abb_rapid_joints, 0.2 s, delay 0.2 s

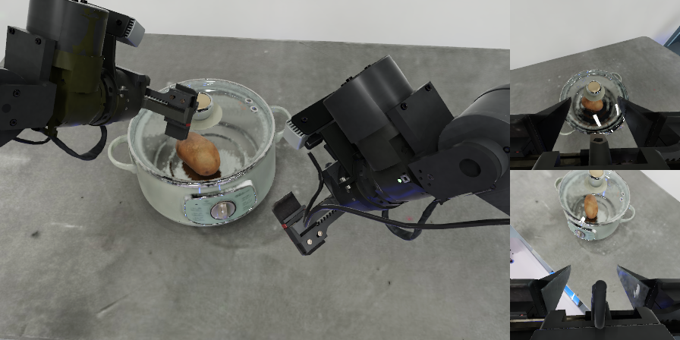R joints 49 80 79 -57 3 1, 243 -46 211, 35 36 -86, 72 -69 0, 85. L joints -25 72 68 -32 -3 0, 360 157 255, 73 -30 -61, -37 -93 0, 84. Camera -34 -1 616, 61 6 -79, 10 -99 0
T_ROB_R: MoveAbsJ [49.4,79.9,79.0,-57.2,2.8,1.3], vmax, fine, tool0;
T_ROB_R: g_MoveTo 85.3;
T_ROB_L: MoveAbsJ [-24.5,71.9,68.0,-32.2,-2.9,-0.3], vmax, fine, tool0;
T_ROB_L: g_MoveTo 83.5;

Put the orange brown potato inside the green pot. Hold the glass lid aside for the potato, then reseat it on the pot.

T_ROB_R: g_MoveTo 85.8;
T_ROB_L: MoveAbsJ [-24.9,70.7,68.7,-33.4,-3.4,-1.0], vmax, fine, tool0;
T_ROB_L: g_MoveTo 87.8;
